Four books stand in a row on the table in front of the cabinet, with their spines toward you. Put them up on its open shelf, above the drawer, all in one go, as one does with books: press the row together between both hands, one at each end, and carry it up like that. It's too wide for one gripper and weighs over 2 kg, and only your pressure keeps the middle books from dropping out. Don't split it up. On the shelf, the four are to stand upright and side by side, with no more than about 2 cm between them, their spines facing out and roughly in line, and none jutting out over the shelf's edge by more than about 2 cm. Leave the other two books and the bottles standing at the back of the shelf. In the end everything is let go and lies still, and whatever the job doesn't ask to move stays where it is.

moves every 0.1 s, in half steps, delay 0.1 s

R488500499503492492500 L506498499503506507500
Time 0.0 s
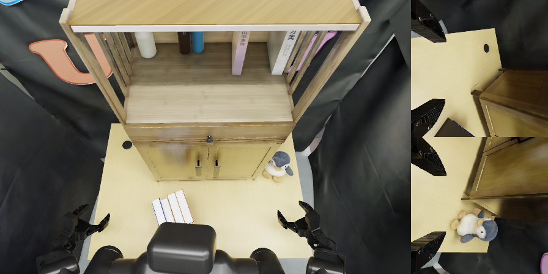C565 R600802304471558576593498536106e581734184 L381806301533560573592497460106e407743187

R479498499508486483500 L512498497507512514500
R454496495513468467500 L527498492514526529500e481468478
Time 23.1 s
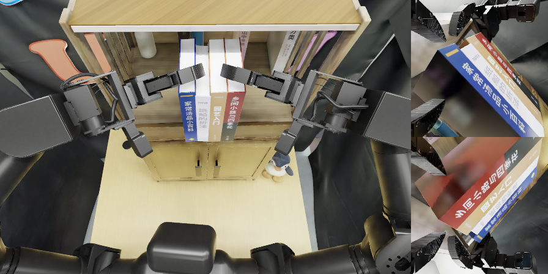C565 R513614347418522553450428453108e596640257 L498615347580523555448573545106e395628256

R453466527503486507500 L541466525503512492500e531504552
R451466519504486509500 L541466516505512491500e528506546
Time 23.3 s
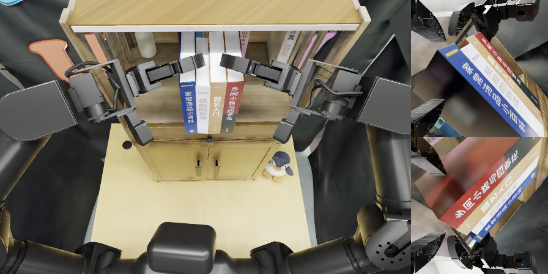C565 R513614354418523553450428453108e592639262 L498615354580523555448572545106e398628261

R450464510504484509500 L544466508505512491500
R451462499503484507500 L544466495503514492500
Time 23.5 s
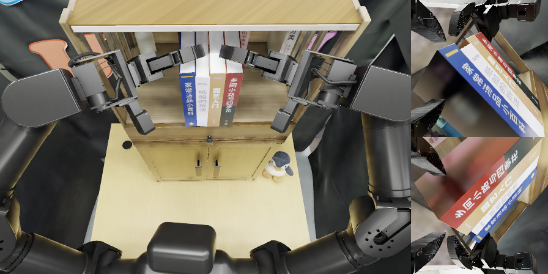C565 R513615360418523553450428453108e588638267 L498615360580523556448572545106e400629266

R450460493504484509500 L545464488503514492500
R449460480504484509500 L544464477505514491500
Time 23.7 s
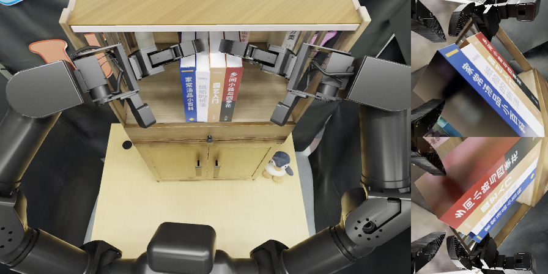C565 R513615364418523553449428453108e585638271 L498615364580523556447572545106e402630269

R448462474504486509500 L545464470505514491500
R448466465504486509500 L544468462505514491500
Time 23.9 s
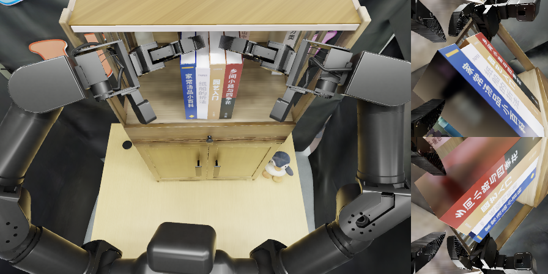C565 R513615366418523553449428453108e583638272 L498615366580523556448572545106e403630270

R449472462504484509500 L543474460505514491500
R451478457504484509500 L543480455503514492500
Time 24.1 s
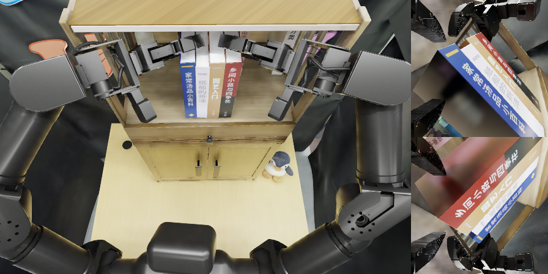C565 R513615367419523554449428454108e583638272 L498615366579523556447572545106e403630271

R450478455504484509500 L537482456503514492500
R450478455503484507500 L536482459503512492500
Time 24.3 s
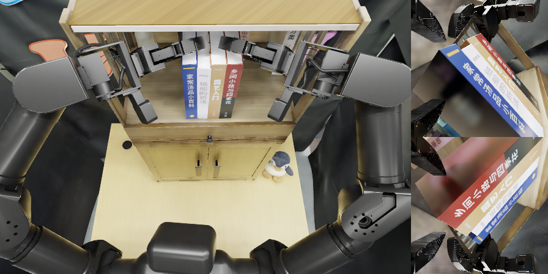C565 R513617367419523554449428454108e585638272 L499617366580523556448572545106e403630271

R453476456503484507500 L536480459503512492500
R454478458503484507500 L537480461504512494500
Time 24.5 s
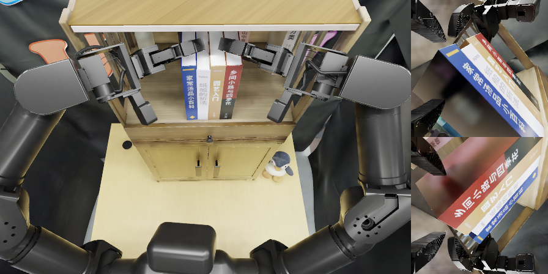C565 R513617367419522554449428453108e586639271 L498618366580523556448572545106e402631270

R453484460503484505500 L537484461502512495500
R453488462502484504500 L535488461500512496500
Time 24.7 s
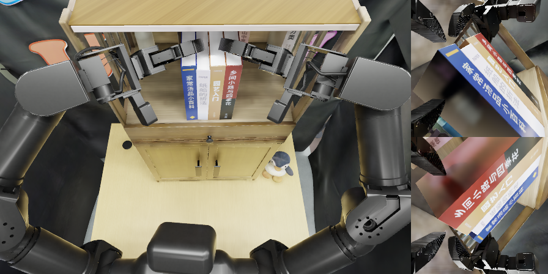C565 R513617367419521554450428453108e587639271 L498618366580522556448572545106e402631270

R453492462499486503500 L535492461501512497500
R453492462499486503500 L538492462499512498500
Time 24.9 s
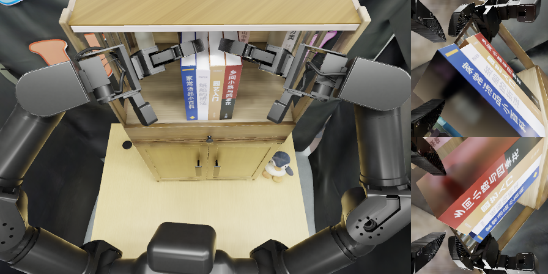C565 R513617367419521554450428453108e587639270 L498618366580522556448572545106e401631270

R453492462499484503500 L538492462499512498500
R453492462499484503500 L538492464498512496500
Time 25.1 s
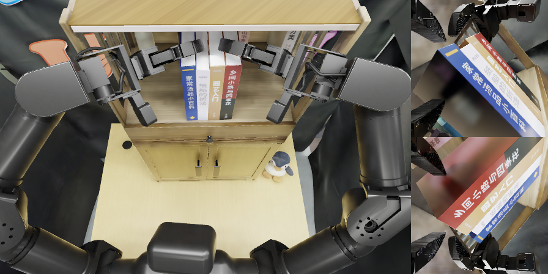C565 R513617367419521554450428453108e587639270 L498618366580522556448572545106e401631270

R452492463499486503500 L540492463500512496500
R452492463501486502500 L541492465500512496500
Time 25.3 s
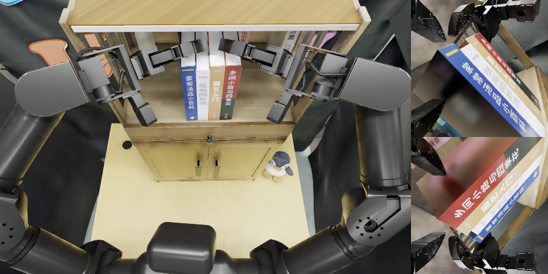C565 R513617367419521554450428453108e587639270 L498618366580522556448572545106e401631270

R452492463499484503500 L540492463499512498500
R452492463499484503500 L540492463499512498500
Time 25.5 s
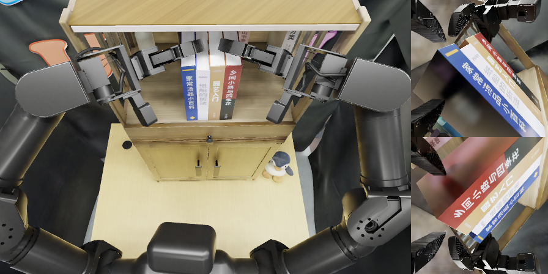C565 R513617367419521554450428453108e587639270 L498618366580522556448572545106e401631269

R452492463499484503500 L540492463500512496500
R452492463499486503500 L540492463500512496500
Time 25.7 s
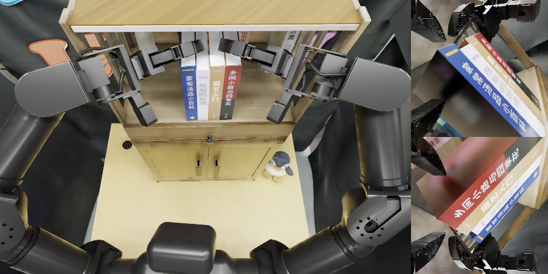C565 R513617367419521554450428453108e587639270 L498618366580522556448572545106e401631269

R452492463499486503500 L540492463498512496500
R452492463499484503500 L540492463499512498500
